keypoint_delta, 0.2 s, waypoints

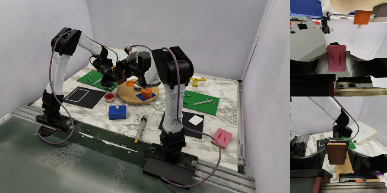R -136 465 874, -77 0 64, 64 0 77, 83. L -141 521 878, 72 34 -61, 65 0 76, 66. Camera 673, 0 59 80, 100 0 0

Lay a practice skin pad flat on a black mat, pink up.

R500502500498501496504501502 L500499500473500469526500532
